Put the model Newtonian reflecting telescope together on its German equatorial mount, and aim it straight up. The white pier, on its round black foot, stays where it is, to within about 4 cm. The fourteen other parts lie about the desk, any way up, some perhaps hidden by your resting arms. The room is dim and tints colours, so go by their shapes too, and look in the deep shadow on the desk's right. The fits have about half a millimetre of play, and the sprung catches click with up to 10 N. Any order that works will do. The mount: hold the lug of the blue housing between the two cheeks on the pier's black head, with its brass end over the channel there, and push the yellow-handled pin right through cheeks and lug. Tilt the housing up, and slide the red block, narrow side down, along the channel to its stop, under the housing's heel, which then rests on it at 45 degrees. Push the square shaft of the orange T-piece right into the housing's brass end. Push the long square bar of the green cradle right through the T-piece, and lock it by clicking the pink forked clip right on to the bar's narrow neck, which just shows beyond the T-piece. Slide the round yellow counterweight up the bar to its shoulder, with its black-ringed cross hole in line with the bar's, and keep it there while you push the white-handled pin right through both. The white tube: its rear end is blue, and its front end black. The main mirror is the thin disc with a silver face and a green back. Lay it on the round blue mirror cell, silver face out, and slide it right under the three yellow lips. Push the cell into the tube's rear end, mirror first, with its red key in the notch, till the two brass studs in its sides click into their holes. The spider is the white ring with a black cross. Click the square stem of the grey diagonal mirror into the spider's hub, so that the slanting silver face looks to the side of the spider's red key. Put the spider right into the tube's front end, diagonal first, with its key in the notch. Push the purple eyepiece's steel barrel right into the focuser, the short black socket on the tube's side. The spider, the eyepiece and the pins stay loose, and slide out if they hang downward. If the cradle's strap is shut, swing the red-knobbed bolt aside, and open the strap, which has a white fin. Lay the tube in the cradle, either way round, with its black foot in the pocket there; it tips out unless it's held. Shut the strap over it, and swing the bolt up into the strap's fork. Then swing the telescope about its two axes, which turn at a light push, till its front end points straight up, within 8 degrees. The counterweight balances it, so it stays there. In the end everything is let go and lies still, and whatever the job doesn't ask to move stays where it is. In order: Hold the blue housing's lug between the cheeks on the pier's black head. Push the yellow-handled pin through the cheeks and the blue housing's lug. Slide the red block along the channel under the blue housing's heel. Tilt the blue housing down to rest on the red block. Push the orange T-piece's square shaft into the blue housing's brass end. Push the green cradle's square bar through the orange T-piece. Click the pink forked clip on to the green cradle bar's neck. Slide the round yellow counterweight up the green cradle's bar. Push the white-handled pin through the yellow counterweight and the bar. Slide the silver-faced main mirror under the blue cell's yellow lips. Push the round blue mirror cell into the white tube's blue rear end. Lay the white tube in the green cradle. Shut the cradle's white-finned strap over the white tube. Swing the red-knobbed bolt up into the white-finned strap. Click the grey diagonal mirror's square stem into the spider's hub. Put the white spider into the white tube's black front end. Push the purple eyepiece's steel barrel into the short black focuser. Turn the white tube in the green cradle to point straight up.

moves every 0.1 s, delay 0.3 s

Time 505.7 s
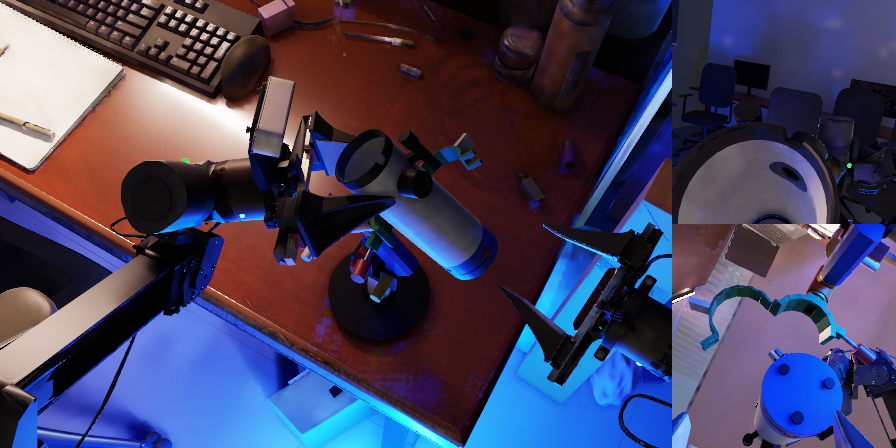C562 R544659326422509562451553431071 L512634330597476493489484402056

R499499520508492482500
R497498518508492482500
R495498516508491482500
R494498515507491482500
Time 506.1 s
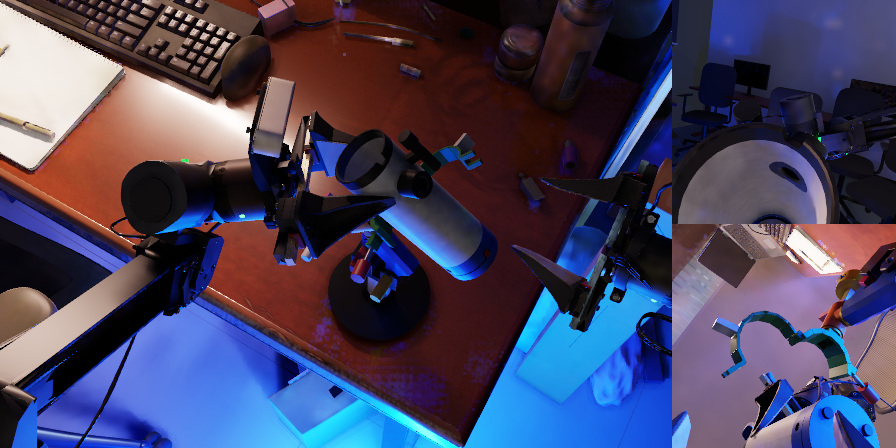C562 R545657336420522556472568433071 L512634330597476493489484402056

R493498513507491482500 L501503503498499500490
R493498511507491482500 L502505505496499500490
R493498509506491482500 L505509509493499501490
R494499507505491482500 L507513512490499501490
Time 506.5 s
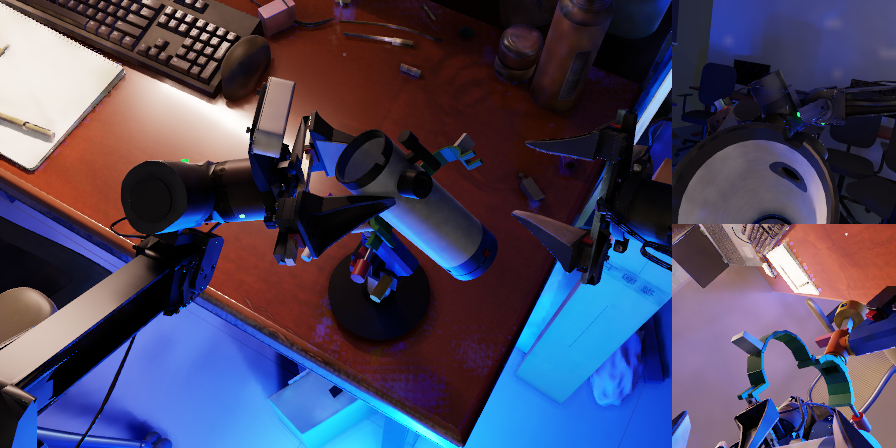C562 R543654344420535550495578438071 L512634331597476494489483402056

R495500505505491482500 L508517515487499501490
R496501503505491482500 L507515515487499501490
R497501502504490482500 L504517516488500501490
R497502501503490482500 L502519516489500501490
